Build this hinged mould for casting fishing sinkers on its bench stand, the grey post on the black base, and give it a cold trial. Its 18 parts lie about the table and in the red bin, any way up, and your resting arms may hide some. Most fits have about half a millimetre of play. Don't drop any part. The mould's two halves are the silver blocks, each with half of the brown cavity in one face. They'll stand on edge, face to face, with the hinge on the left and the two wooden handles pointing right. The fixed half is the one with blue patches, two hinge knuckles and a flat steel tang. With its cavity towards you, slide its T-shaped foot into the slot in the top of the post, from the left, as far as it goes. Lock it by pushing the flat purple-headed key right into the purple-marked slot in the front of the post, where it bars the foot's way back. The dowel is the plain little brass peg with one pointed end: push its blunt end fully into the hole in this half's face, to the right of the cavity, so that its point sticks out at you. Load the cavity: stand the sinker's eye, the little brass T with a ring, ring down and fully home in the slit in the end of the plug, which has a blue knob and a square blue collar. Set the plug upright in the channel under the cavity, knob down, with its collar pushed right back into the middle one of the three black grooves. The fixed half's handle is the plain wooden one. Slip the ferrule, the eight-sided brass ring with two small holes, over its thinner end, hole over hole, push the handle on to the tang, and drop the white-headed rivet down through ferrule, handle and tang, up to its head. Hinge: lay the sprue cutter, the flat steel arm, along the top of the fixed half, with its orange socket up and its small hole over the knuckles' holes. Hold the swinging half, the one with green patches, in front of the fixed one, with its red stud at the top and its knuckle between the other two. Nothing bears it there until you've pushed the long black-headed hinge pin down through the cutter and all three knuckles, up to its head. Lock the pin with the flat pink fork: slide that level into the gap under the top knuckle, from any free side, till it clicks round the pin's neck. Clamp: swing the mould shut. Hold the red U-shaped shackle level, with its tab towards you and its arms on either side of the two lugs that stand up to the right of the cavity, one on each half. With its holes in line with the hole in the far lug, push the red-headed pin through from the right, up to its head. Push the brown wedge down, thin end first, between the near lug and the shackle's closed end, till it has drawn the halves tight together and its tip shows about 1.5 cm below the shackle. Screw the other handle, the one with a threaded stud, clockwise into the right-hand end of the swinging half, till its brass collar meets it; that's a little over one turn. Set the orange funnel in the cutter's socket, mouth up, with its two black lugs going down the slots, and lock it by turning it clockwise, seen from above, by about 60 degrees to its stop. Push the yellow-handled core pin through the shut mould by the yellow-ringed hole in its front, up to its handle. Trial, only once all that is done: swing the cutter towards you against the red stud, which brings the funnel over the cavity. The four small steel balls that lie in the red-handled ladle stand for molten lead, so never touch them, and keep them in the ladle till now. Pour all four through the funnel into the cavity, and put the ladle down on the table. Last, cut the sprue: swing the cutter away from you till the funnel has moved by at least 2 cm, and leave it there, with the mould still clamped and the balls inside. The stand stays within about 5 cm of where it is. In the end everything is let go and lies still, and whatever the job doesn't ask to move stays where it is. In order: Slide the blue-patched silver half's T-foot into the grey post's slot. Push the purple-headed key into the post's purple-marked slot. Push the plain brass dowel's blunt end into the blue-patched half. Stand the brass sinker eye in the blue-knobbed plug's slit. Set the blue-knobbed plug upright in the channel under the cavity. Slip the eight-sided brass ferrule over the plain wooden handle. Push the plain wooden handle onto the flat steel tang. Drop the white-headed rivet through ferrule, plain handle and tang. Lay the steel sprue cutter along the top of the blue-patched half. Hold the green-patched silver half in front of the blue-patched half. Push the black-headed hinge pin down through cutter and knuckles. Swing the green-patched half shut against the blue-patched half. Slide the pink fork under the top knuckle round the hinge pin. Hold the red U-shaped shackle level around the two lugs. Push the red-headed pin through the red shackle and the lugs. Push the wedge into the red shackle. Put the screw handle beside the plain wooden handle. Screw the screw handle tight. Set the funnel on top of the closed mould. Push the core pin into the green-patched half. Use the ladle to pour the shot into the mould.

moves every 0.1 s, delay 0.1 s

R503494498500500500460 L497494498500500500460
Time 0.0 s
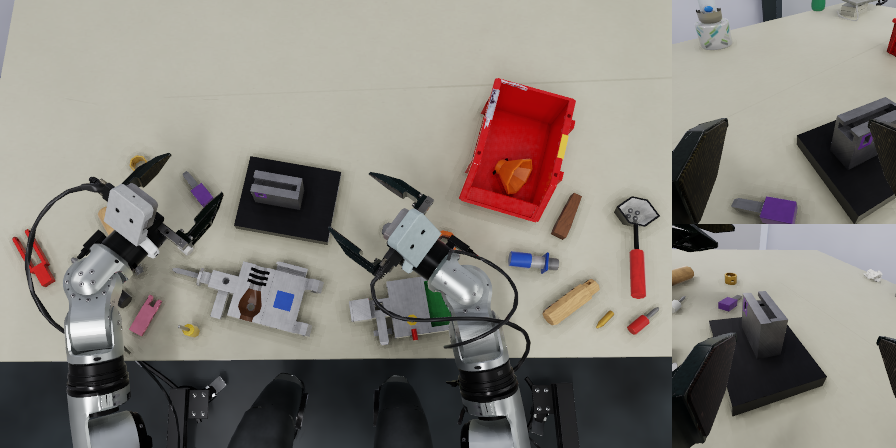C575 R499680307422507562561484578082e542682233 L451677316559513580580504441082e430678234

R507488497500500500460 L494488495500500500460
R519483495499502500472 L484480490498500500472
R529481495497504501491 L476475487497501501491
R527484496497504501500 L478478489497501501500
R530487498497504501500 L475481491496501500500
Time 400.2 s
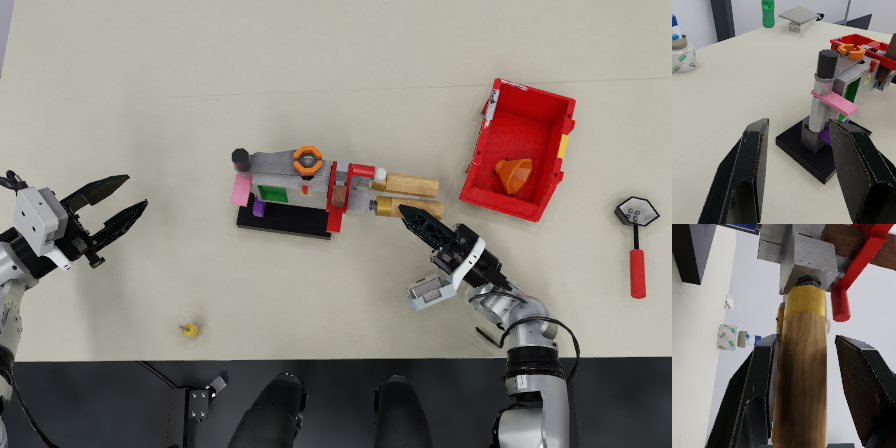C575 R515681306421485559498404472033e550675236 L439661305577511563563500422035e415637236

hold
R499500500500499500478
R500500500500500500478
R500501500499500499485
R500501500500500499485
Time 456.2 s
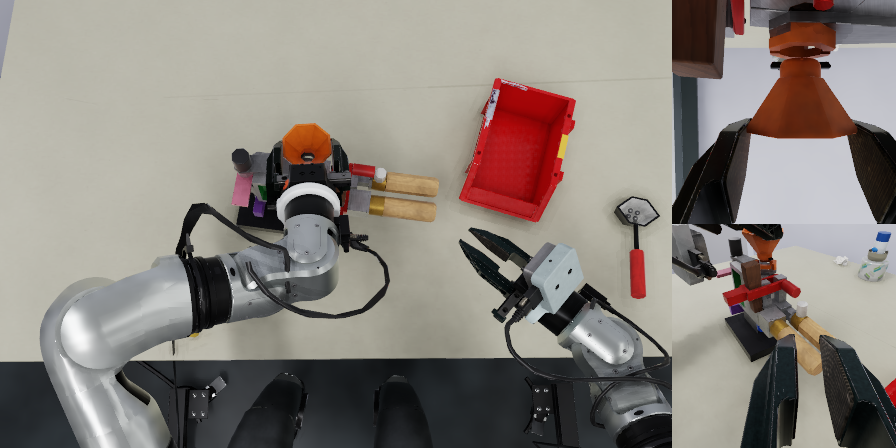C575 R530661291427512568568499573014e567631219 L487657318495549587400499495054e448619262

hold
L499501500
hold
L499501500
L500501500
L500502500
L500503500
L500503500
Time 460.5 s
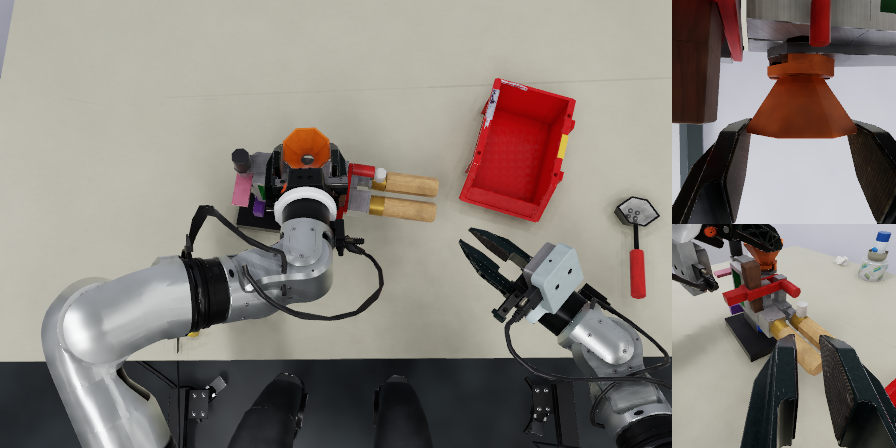C575 R530661291427512568568499573014e567631219 L487660318499549587400499499054e446621263

L500500500500516501490
L500501499500519501490
L500501499500521501490
L501501499500522502490
L501501500500523502490
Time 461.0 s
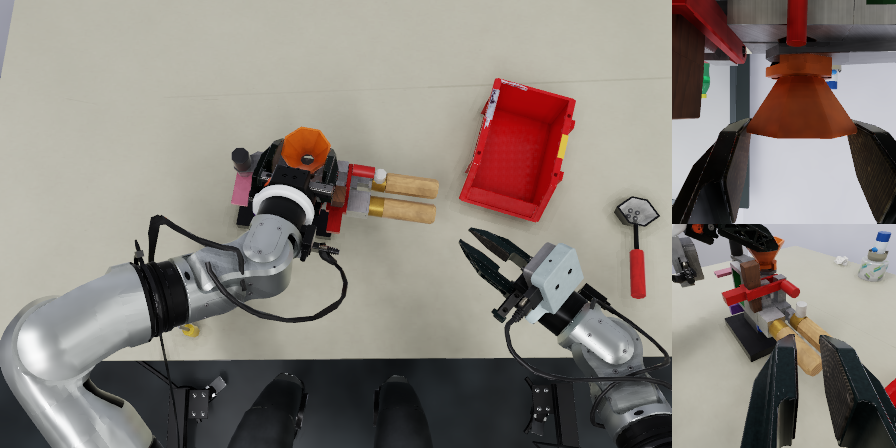C575 R530661291427512568568499573014e567631219 L487660318522549585403500525054e439621259

L500501500500523502490
L500501500499523501490
L500501500499523501490
L499501500500522502490
L499500500500521502490
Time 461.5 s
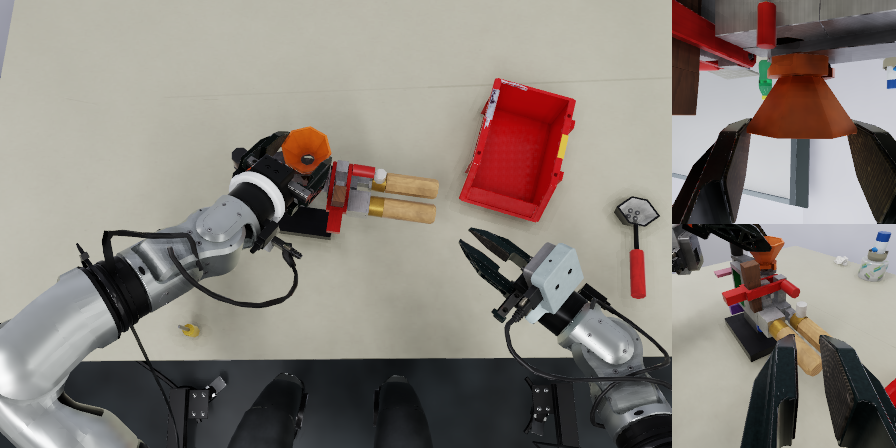C575 R530661291427512568568499573014e567631219 L488660317549549572417500556054e433621256

L499500500500519501490
L498500500500518501490
L498500500500516501490
L498500501500515501490
L498500501500513501490
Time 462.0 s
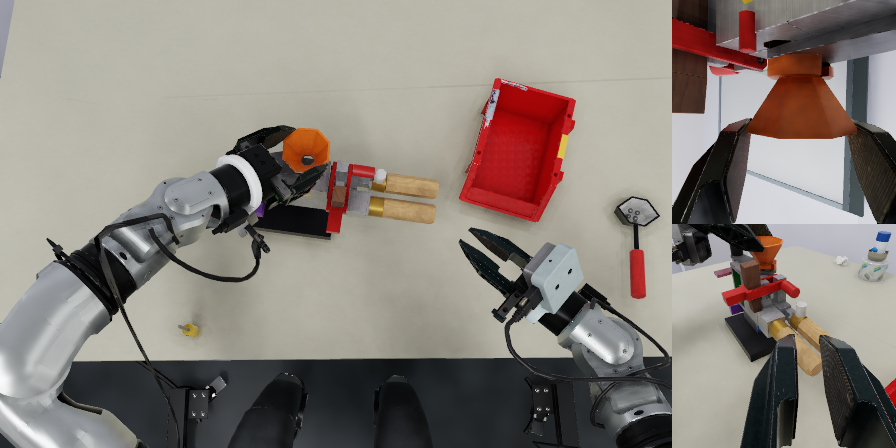C575 R530661291427512568568499573014e567631219 L488661317567550555437500577054e433622256

L498500501500512501490
L498500501500510501490
L498500501500508500490
L497499501501507500490
L498499501501506501490
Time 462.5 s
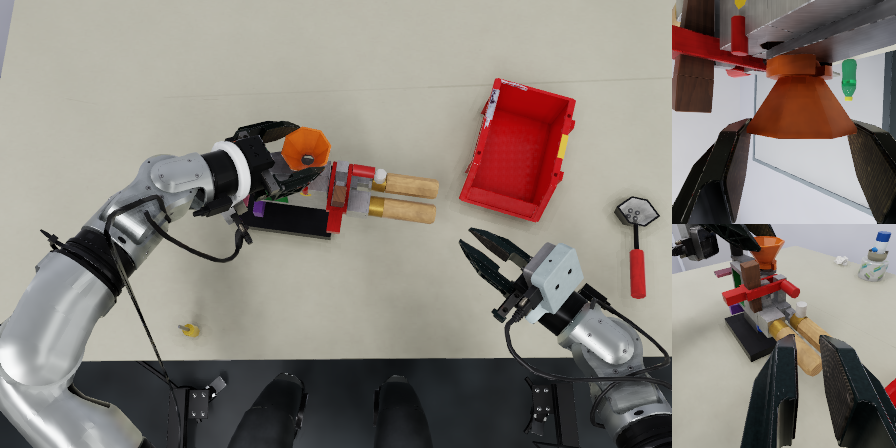C575 R530661291427512568568499573014e567631219 L488661316575550543451500587054e434624258

L500500500500500500490
L500500500500500500490
L501499499
L500499500
hold
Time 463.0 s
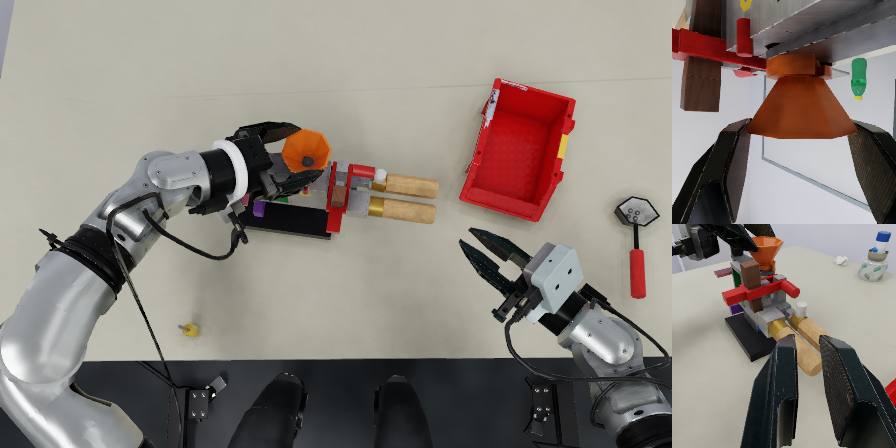C575 R530661291427512568568499573014e567631219 L489661316577550540454500589054e434624258

hold
L500497501
L499497501
L499498501
L500498500
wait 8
L500499501501500499514
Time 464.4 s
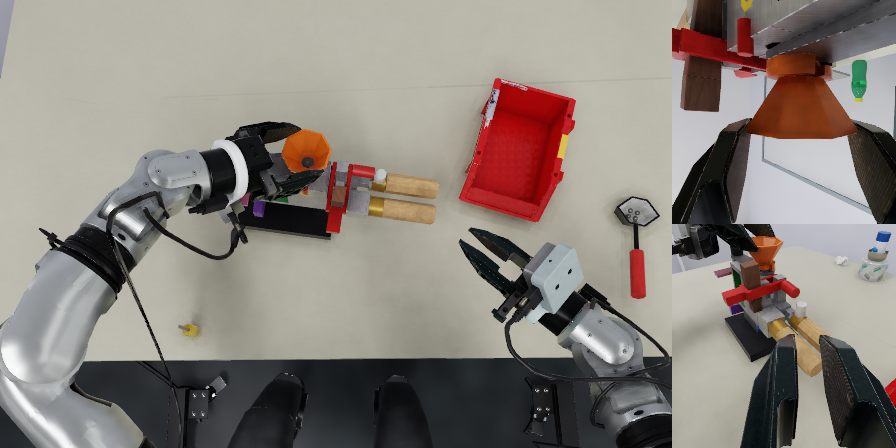C575 R530661291427512568568499573014e567631219 L489661315577550540454500589054e434624258

L500499501501500499512
L500498501501500499509
L501497501
L501498501
L501498501
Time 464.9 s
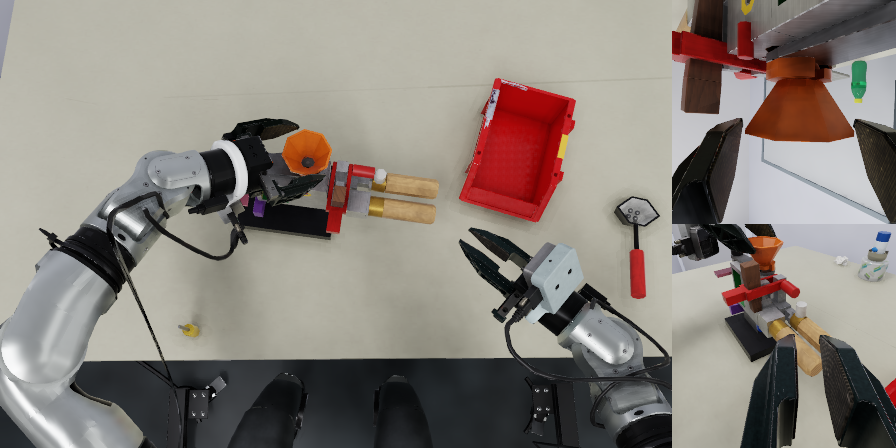C575 R530661291427512568568499573014e567631219 L488661315577550540454500589065e434624258

hold
hold
hold
hold
R488509496498496500518
R476517491496492501518
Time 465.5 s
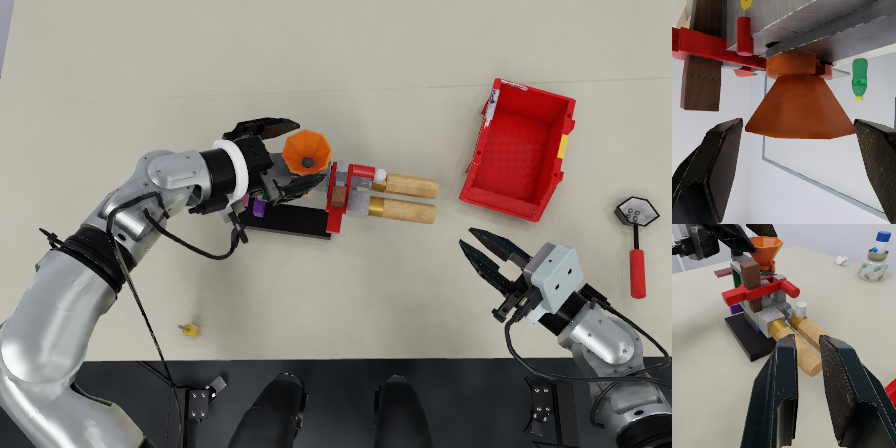C575 R530662291427512567568500574018e567632220 L489660315577550540454500589065e434624258

R467522488494489501510
R464521487495488499500
R464521486496487498500
R463521484497487498500
R463521484498487497500
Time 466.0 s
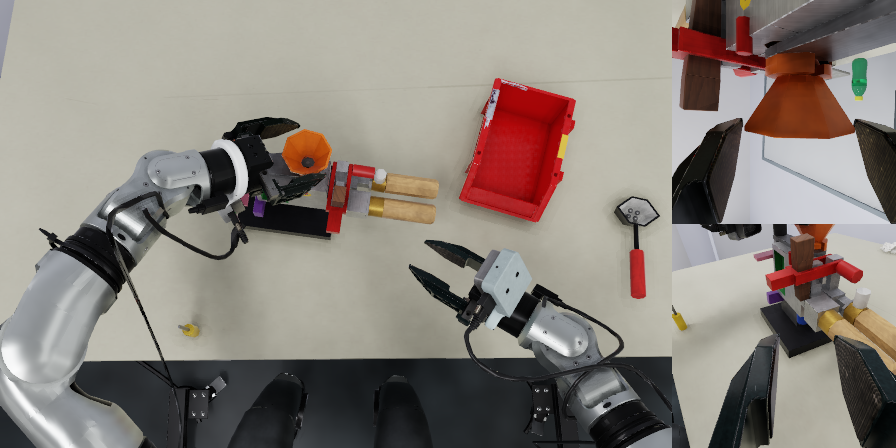C575 R518669288418515556557505582032e568639222 L489660316577550540454500589065e434624258

R462520483500487497500
R462520483500487497500
R462520484501487497500
R462520485502487496500
R462520485502487496500
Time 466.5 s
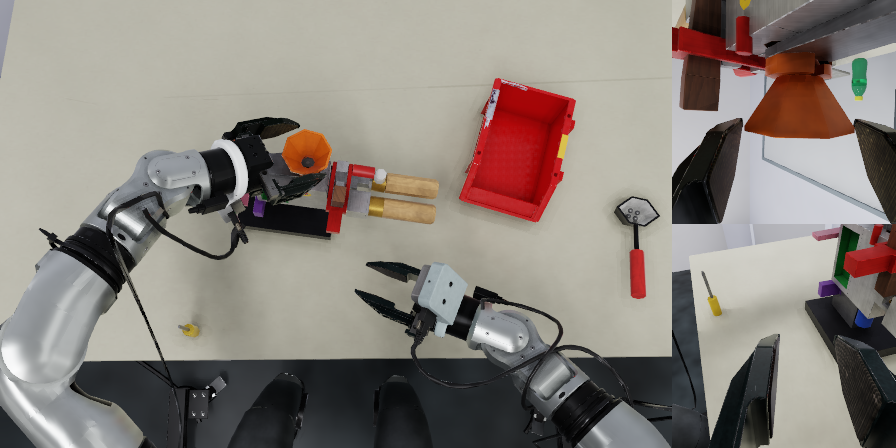C575 R500678282409518538539503592032e566651228 L489660316577550540454500589065e434624258

R462521485502487496500
R462521486501487497500
R464521487501488497500
R463520486500488497500
R463518484500488497500
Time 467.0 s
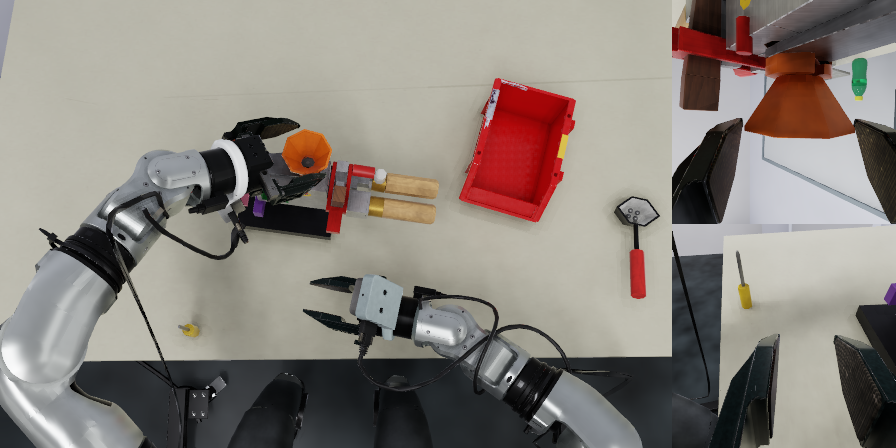C575 R485685278405520523524500597032e561660236 L489660316577550540454500589065e434624258

R462518483500488497500
R462516483500489497500
R460513483500489497500e473510521
R463511484500490497500e473507519
R474508487500493498500
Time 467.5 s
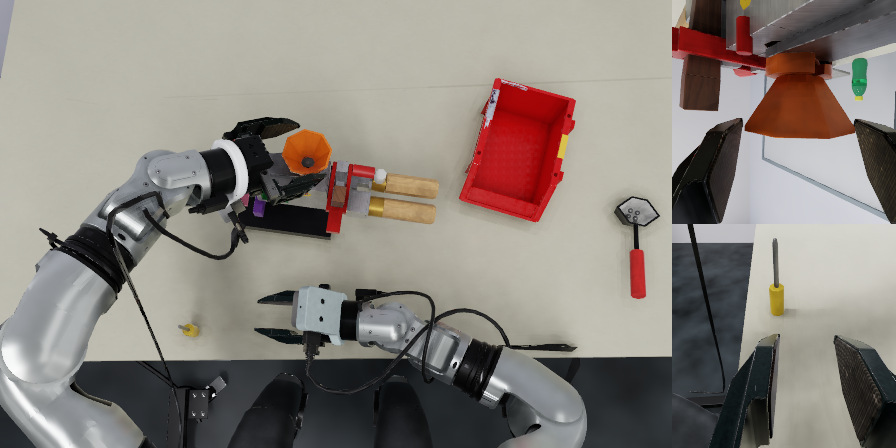C575 R467693272403524507507500600032e550668245 L489660316577550540454500589065e434624258

R478507490500495499500
R479504493501497499500
R478503493501497500500
R481501493501497500500
R484501494501497500500
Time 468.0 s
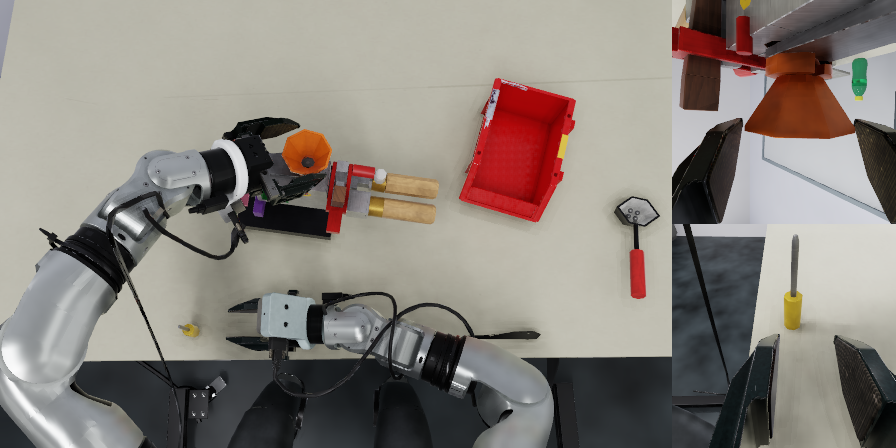C575 R459696270403526503503501600032e543670248 L489660316577550540454500589065e434624258

R486499494502497500500
R487499494502497500500
R487498494501497500500
R488499494501497501500
R488498494501497501500
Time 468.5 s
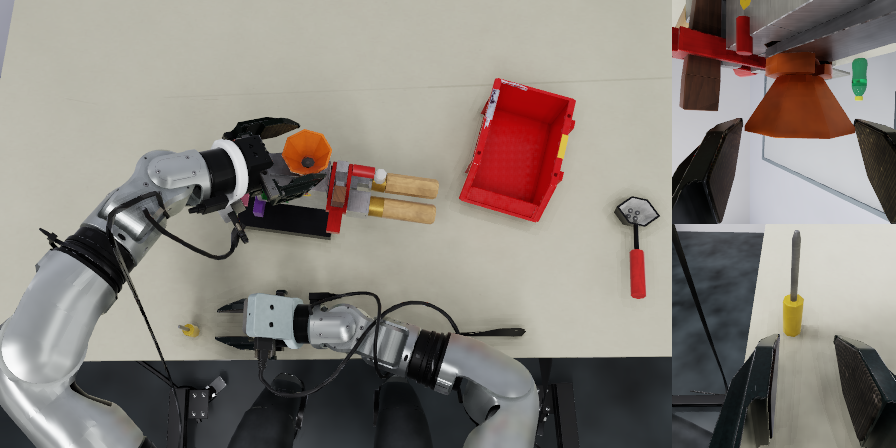C575 R455698270404528503503500600032e539671250 L489660316577550540454500589065e434624258

R491497494502497501500
R493496494501497501500
R494495494501497501500
R494495494501497501500
R494495494501497501500
R495495494501497501500
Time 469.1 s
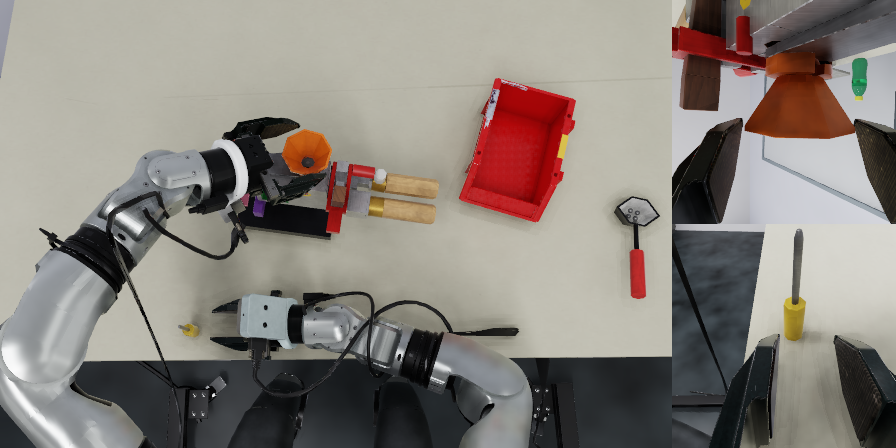C575 R453698270404528502502500600032e537672250 L489660316577550540454500589065e434624258

R496496495
R497497496
R498498498
R499499499
hold
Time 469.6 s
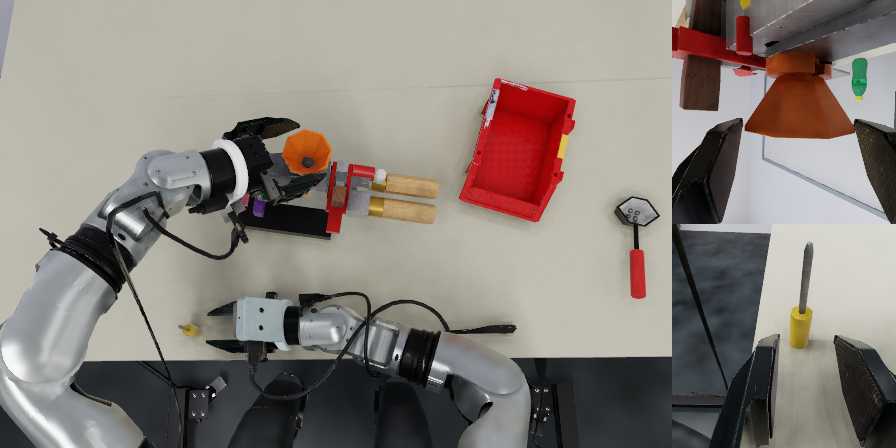C575 R452697269404527500500499600032e536672251 L489660316577550540454500589065e434624258

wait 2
R492504499500501501500
R486508499500502501500
R485510500
R489512502499503499500
R492510501499503499500
R495507500
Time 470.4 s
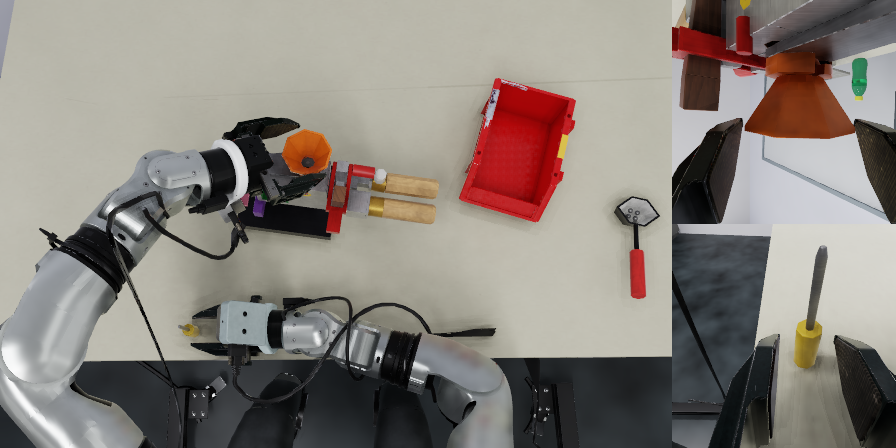C575 R447700268403526501501499600032e532674251 L489660316577550540454500589065e434624258

R496506501
R495505501
R493505500
R493504500
R493504501
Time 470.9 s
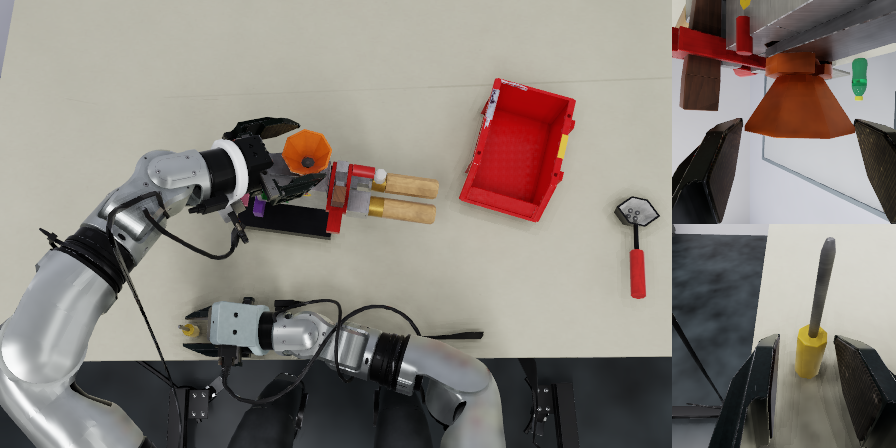C575 R444701268404526502502500600032e529675250 L489660316577550540454500589065e434624258

R497503501
R499502501
hold
hold
R500501501500500500474
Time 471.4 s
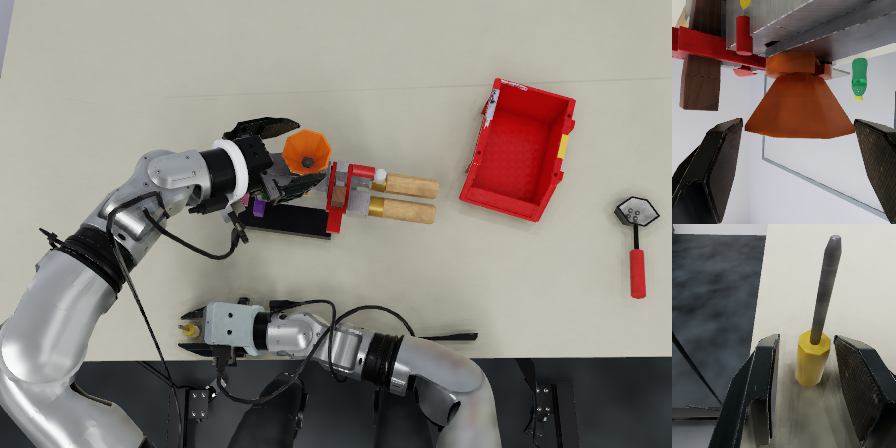C575 R442702268404526503503500600032e527675250 L489660316577550540454500589065e434624258

R500501501500500500474
R500500500500500500486
R500500500500500500491
R500500500500500500491
R500500499500500500491
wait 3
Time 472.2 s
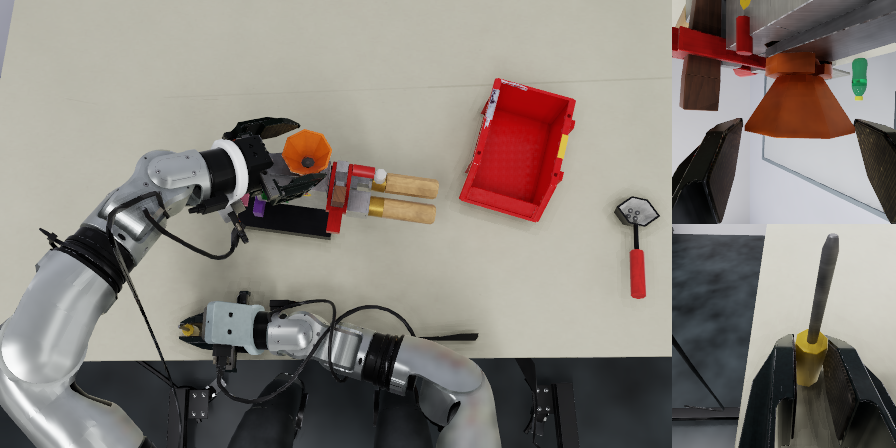C575 R442702269404526503503500600015e527675250 L489660316577550540454500589065e434624258

hold
R505486502499501501490 L496497498
R510472503497502501490 L493493497
R512462504496503503490 L491491496
R515459505493504505490 L490492493
R517459505490504506490 L489493490499501500500
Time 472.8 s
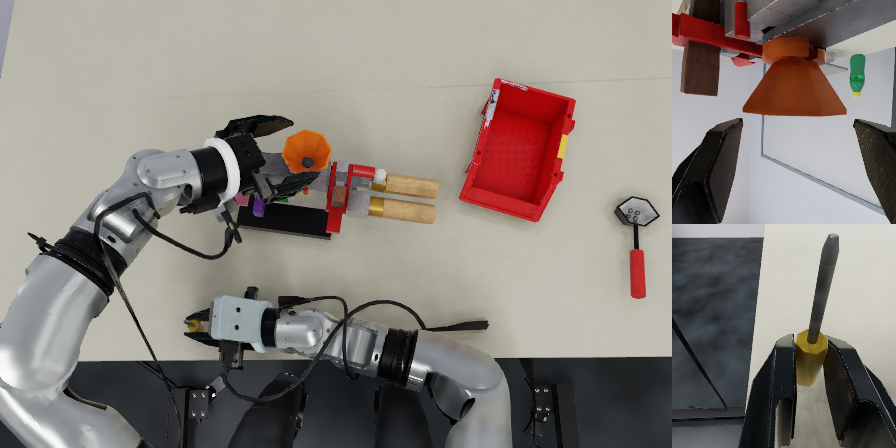C575 R446694269403526504505502600015e532672252 L487658315577549540453500589065e433623256

R519457506488505507490 L489493489499502499500
R512469504492503506490 L493497492
R514470501493502506490 L498495489497503497500
R519469500493502506490 L502492484495505494500
R525463499491502506490 L503489481493507491500
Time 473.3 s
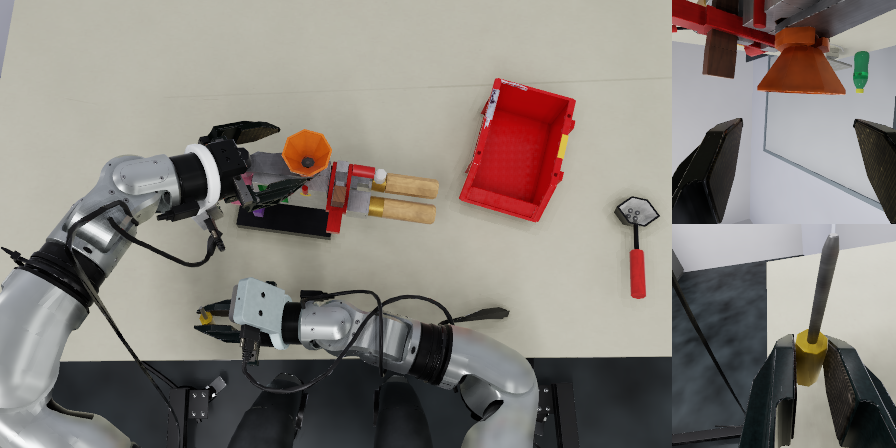C575 R453681270402519506509515598015e540668252 L483655311580547538456504590065e430622253

R516473499493501505490 L504491486495505493500
R519475499494500503490 L504490487495505493500
R525475501494499502490 L504489485494506492500
R533471501493499502490 L505486483494507490500
R521478500495499502490 L504489488496505492500
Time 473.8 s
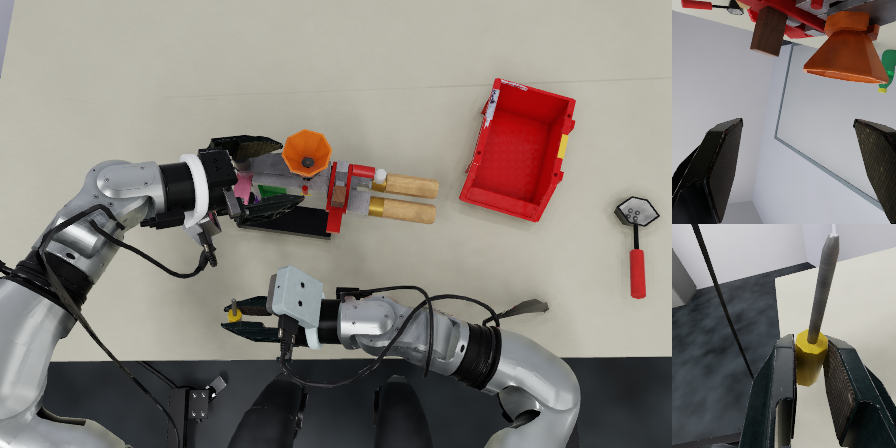C575 R464671270402516506510525596015e549662250 L484651305587541527464516592065e428622251

R520480508495499503490 L503492488496505492500
R523481516494499502490 L503493485494506491500
R532478527493501502490 L503493482493507490500
R522483519494501502490 L503495487495505493500
R521482521493502504490 L503499487495505493500
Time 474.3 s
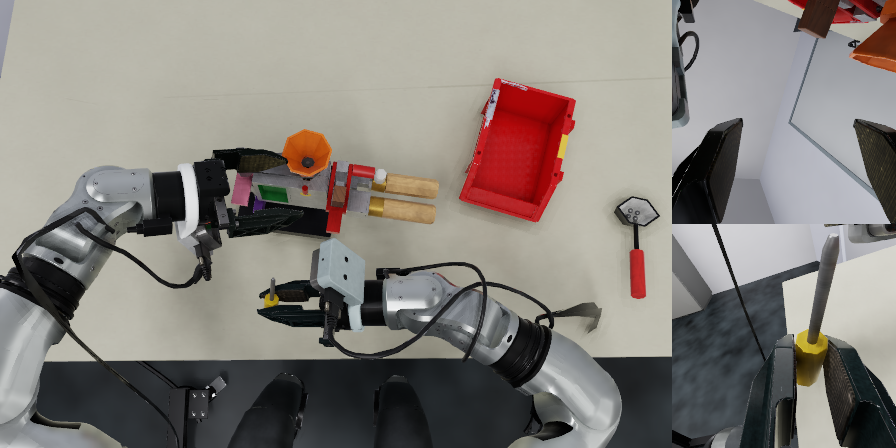C575 R474664273401516502507533594015e555655247 L485647299593531517474527593065e426623250

R522479523493502506490 L503502485494506492500
R529476531492504507490 L503502482493508489500
R521481523494503505490 L503500487496506492500
R520479519495503507490 L503501489496505492500
R520478516495503508490 L503503489496505492500
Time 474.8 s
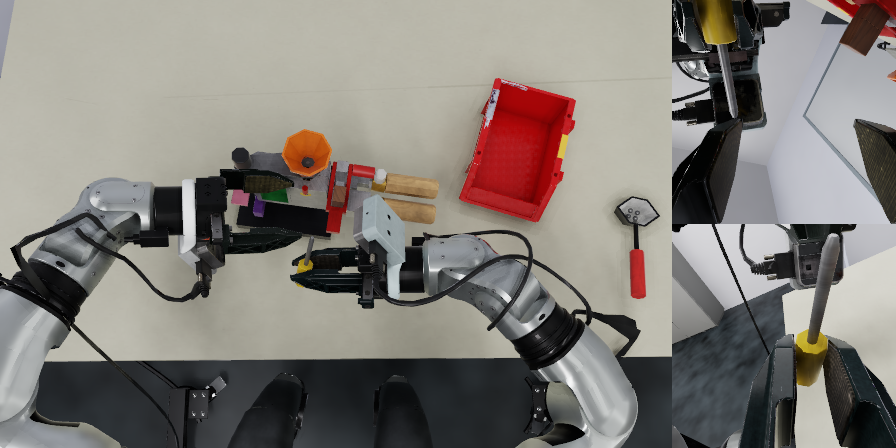C575 R483658281401510502506543590015e557651247 L486648294597522507485537592065e425625250

R522476517496503509490 L503505488495505492500
R520477515497503507490 L503503489497504493500
R517479512497502507490 L502502490497503494500
R513483510498502505490e500501501 L502501493498503496500
R508488507499502504490e499504501 L501501492497503495500
